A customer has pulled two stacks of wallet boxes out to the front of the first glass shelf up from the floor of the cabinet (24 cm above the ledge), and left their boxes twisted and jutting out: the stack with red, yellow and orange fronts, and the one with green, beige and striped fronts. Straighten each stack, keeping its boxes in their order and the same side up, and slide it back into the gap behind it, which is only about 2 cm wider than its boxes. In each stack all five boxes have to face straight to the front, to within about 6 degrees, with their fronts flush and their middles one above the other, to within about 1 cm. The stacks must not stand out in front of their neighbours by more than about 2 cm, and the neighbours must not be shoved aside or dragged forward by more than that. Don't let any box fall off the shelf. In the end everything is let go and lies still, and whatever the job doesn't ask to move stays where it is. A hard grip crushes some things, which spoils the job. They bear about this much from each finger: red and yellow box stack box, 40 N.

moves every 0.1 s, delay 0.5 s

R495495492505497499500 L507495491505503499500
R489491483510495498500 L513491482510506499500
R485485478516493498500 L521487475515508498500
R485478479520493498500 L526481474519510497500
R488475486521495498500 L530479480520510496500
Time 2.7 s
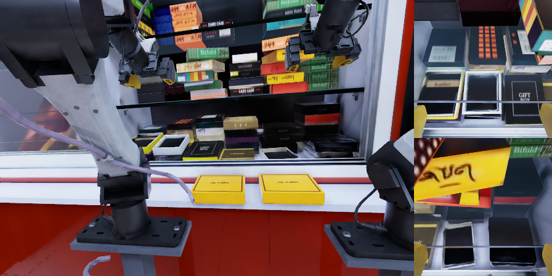C512 R569484387515555582598499482094 L458485405513555582599499485094

R488476490521496498500 L530478484520509494500
R488476497521497499500 L532481491519508493500
R488477500521498500500 L530479494519505493500
R488474503523498501491 L531476496521503492491
R486471504525498502491 L531474498523500491491
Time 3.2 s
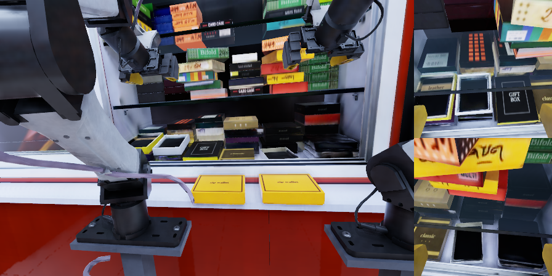C512 R563482379506544590600500494094 L463482396520543588598501478094

R491473504521499502495 L518477502519496491495
R490471504521499503487 L515474503519493490487
R489470503522499504487 L514471504519491488487
R489474502520499504493 L518474500518495489494
R490474501518499504491 L514475502516494489492
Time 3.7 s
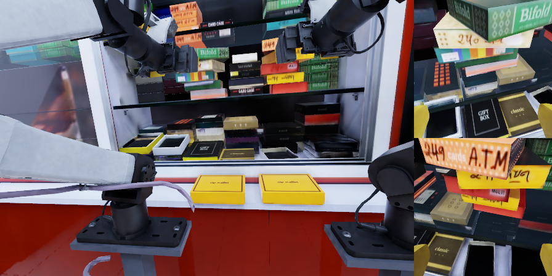C512 R555478377496521598600498505086 L483478389542520588590502457086

R493472500517500504491 L509476505514492490492
R493474500515499504495 L511478503512494491495
R496480500511500503500 L506483502509496494500
R497482503507501503500 L502483504506496495500
R496482505505501502500 L501483506505496496500
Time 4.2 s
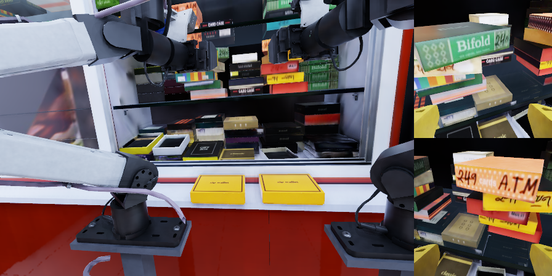C512 R549474378492502600600497509070 L494473387546501589589502454070

R497485507503500502500 L502485507503497497500
R499483507503500502500 L502486508503498498500
R502480506504500503500 L500483507503499497500
R501478506505500504500 L498480507504499496500
R500480507505499504500 L500480506504500496500
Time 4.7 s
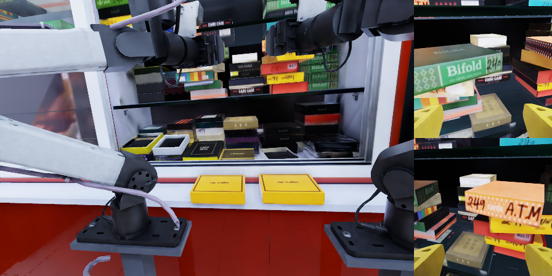C512 R547469379491491599600498509065 L499469388543491590590501457066

R499482504504498503500 L502483503503501496500
R500482501504498503500 L502485501503502497500
R499482498504498504500 L501486499503502496500
R500484498504499504500 L499486499503502496500
R500485499504499503500 L499486499503501496500
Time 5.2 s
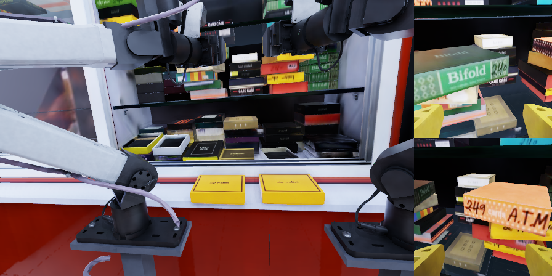C512 R546468382492492599600497507065 L499468392540492591592502460066

R500486499504499503500 L499486498503501496500
R500486499504499503500 L499487498503501497500
R500486499504499503500 L499487498503501496500
R500486499504499503500 L499487498503501496500
R500487499503499503500 L499487498503501496500
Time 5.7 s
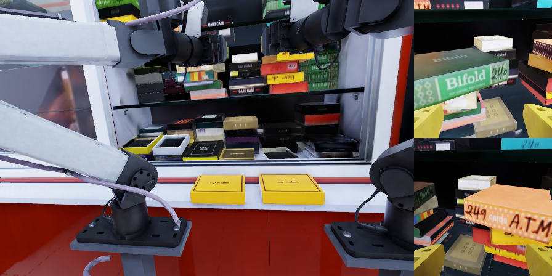C512 R546467383492492599600497508065 L500468393540491591592502460066

R500487499503499503500 L499487498503501497500
R500487499503499503500 L499487498503501497500
R500487499503499503500 L499488498502501497500
R500487499503499503500 L499489498502501497500
R500488499503499503500 L499490499502501497500
R500492499502499502500 L500491499502501498500
R500496500 L499491499
R501497500 L499491499
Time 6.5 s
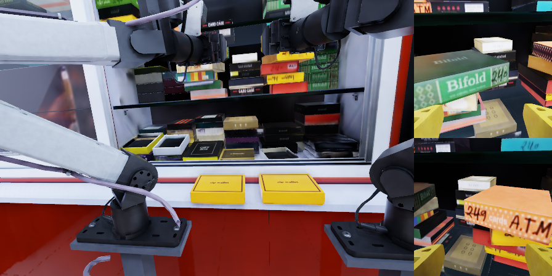C512 R546467383492491599600497508065 L500467392540490591591502460066

R501497500 L499491499502500498500
R501498500 L499491499502500498500
L499491499502500498500
L499491499502500498500
L499491499
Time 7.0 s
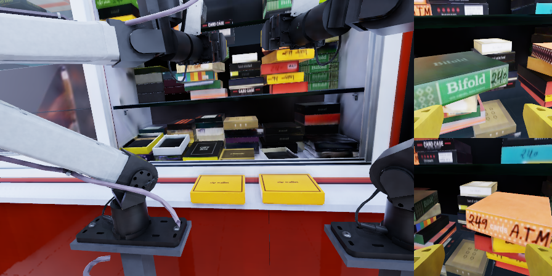C512 R546464383491489599600498509065 L500467392541490591591501459066

L499492499
L499492499
L499495499
L499497500
L499498500
L500498500
R503498508 L497497508
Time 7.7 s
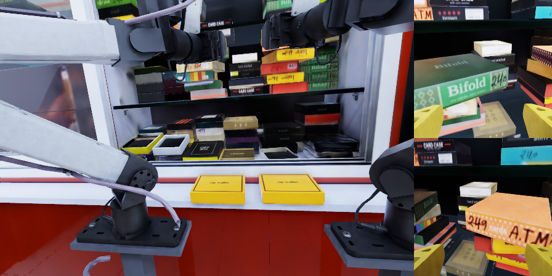C512 R546464383491489599600499509065 L500465392541489591591501459065

R506498516 L494496516500501499500
R508498519 L493496520
R504499518 L496497517500504499500
R503499514501496500500 L499498513500506499500
R504497511501496501500 L498498511501506499500
R506497510501496501500 L498497511501505498500
R506497509501496501500 L498497511501505498500
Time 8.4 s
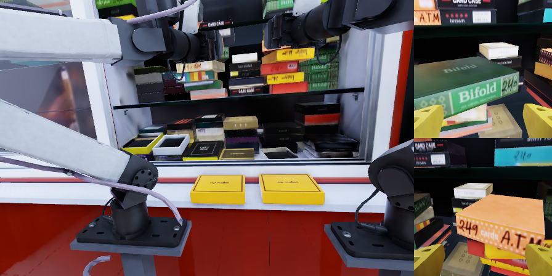C512 R549464386494489599600499506065 L497465396538488592593501462065

R506498509501496500500 L498497510500505498500
R506498508501496500500 L497497510500504498500
R502498505501497500500 L500496505500504498500
R501498504501497500500 L500495504501504498500
R501498504 L500495504501504498500
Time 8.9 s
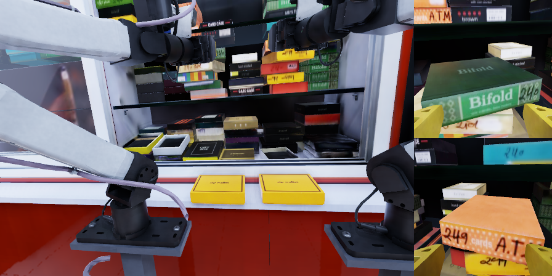C512 R554464393494489599600499506065 L493465403538489592592502462065

R503498504 L499496505501503498500
R503498505 L499496506
R502498506 L500496506
R502498506 L501496506
R500499507 L502496505
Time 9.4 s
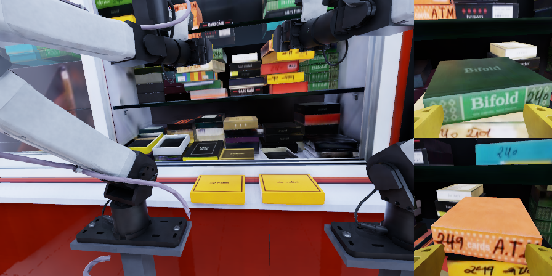C512 R557464395492489599600499508065 L491465407540489591592501460065

R499499504 L502496503
R498498502 L501495501
R499498501 L500495500
R499499501 L500495500
R499498500 L500495500
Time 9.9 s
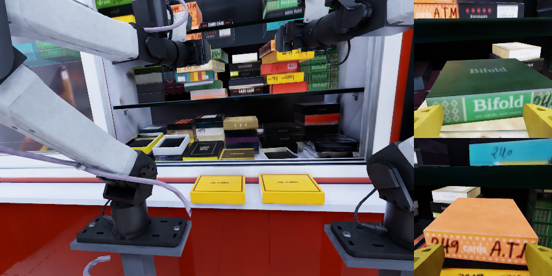C512 R559464397492489599600499508065 L491465409541489591591501459065

R499498500 L500495499
R499498500 L500495499
L500496500
R499498500 L500497500
R499498500 L500496500
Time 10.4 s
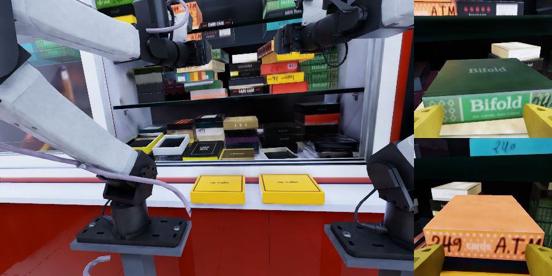C512 R559465399491490599600499509065 L491465410542489590591501458065

L499496499
L500496500
L500496500
L500497500
L499496499
L499496499
L500497500
L500498500
L500498500
L500497500
L500497500
L500497500
L500497500
L500497500
L499497500
R501503488500506500500 L496500488501497499500
R502507477500511500500 L493504478501495499500
R508517472499518500500 L490521477499489499500
R520533476497525499500 L485538481498484500500
R523539490495525498500 L490538501495478502500
R522534499495522497500 L495525517495474503500
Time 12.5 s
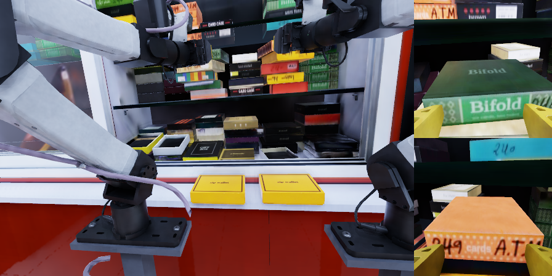C512 R558464398492490599600499508065 L491465410542489590591501458065

R515519511496515497500 L499510521497478502500
R508508519498509498500 L499502519500483500500
R500505520498505498500 L497492512503488498500
R497500517500503499500 L500487508504492497500
R496495511 L502486508504495497500
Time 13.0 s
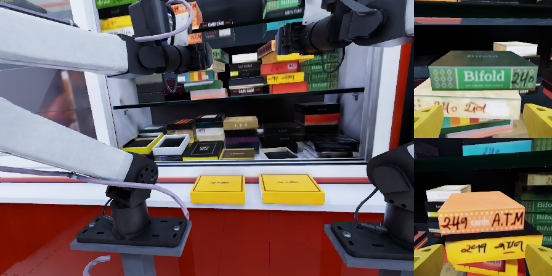C512 R559469389510487599600501490065 L492471403531488594595500469065

R495495509 L503489509503497498500
R495495509 L502493513502497498500
R495497511 L501494516
R496498512 L500496513
R497499512 L498496507
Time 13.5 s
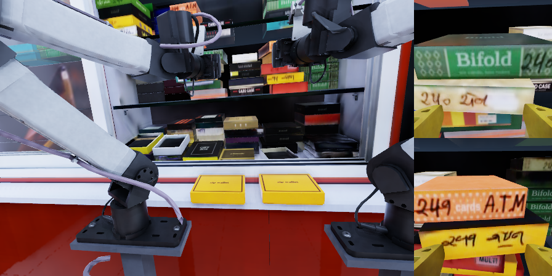C512 R559473397516491598599499484065 L495474409519491598598502481065

R499499508 L494499494
R500499504 L489501486
R497504493500501498500 L480513484501499499500
R494508485499503498500 L473529485
R493512481499503498500 L475538491497498503500
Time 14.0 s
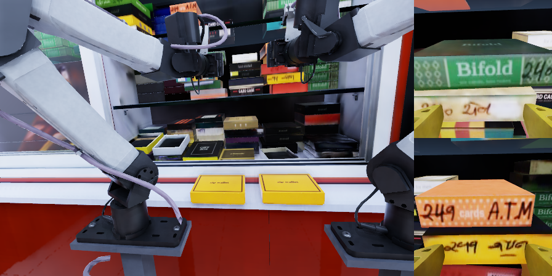C512 R557472402517490598598500482065 L497473414516490598599501484065

R492525483498505498500 L486530502497499503500
R493537489498508498500 L498517509
R497530504497507497500 L506509516
R502517517498506497500 L510506520
R509503520500504498500 L510502521
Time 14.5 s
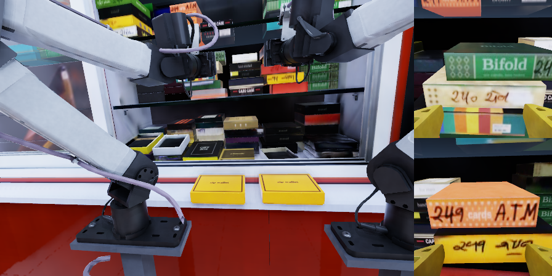C512 R554471401517488598599501483065 L490474409514486598599499486065

R511496518 L508494519
R506495512 L503493511502501498500
R503497508 L501493505502501497500
R498500499 L497496492502501498500
R495502492 L494497482
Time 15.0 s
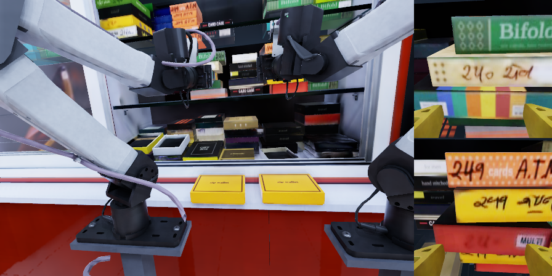C512 R551480401522490597597498478065 L488481414513490599599502487065

R487503481 L486501473
R482505471 L480511469498501500500
R474504475502498498484 L471524480491502502500
R472503484504498496484 L466533491486504504500
R470501493505497495491 L466539500482505505500
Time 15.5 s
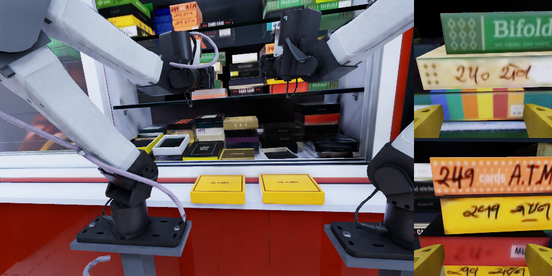C512 R553479404524489596597499476065 L489478417513488598599501487065

R467499497506496495481 L471543502480510505495
R466494498508495496482 L478545503478514505495
R467489499510495497490 L480537501480515503500
R474486498509496498500 L492525497485516501500
R479483499508496499495 L499515497489516500500
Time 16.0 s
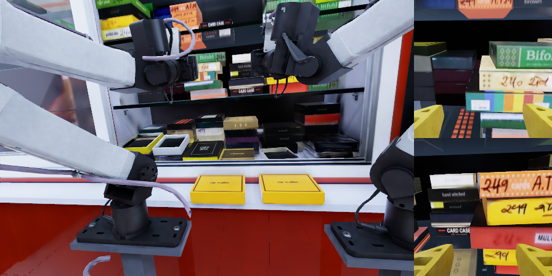C512 R542476397517484597598501483050 L475474407510483598599499490065

R482483500506496499495 L501513499491514500500
R482487501505496498500 L499511501493511500500
R485494505502497496500 L501507504495508500500
R489499508501497495500 L505503506497507500500
R492501509500498495500 L506499507499505500500
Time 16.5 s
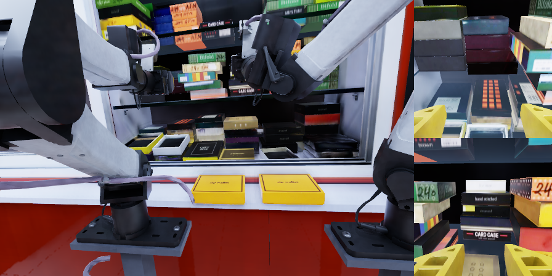C512 R528475398510475596599499489031 L459485409513503599599501487061

R492501510499498495500 L504497507500503500500
R494503511499498495500 L503494507
R494503512499498495500 L502492508
R494506511498498495500 L502491507
R493507509497498495500 L502493505
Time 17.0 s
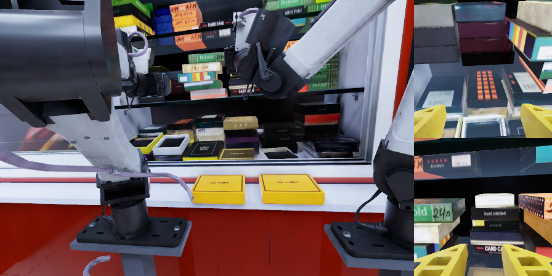C512 R524470399509470595600502491027 L458488411522511597598499478061

R493508506497498495500 L502494502
R494508505497498495500 L502494500
R494508505497498495500 L501495500
R494508505497498495500 L501495500
R495508504498498496500 L501495500
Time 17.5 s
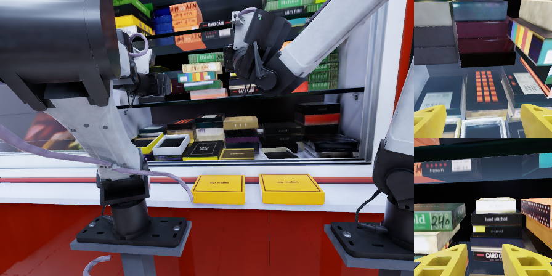C512 R524468401509468594600502491027 L458488414523512597597499477061

R495508504498498496500 L501495500
R495508504498498496500 L501495500
R495508504498498496500 L501495500
R495508504498498496500 L501496500
R495508504498498496500 L501497500
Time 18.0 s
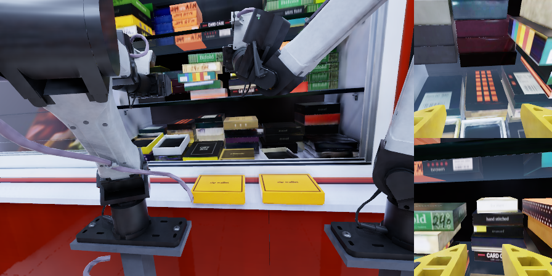C512 R524468402509469595600502491027 L458488415523513596597498477061

R496507504498499496500
R497506502498499496500
R498505501498500497500
R499504501
R500503500
R500503500
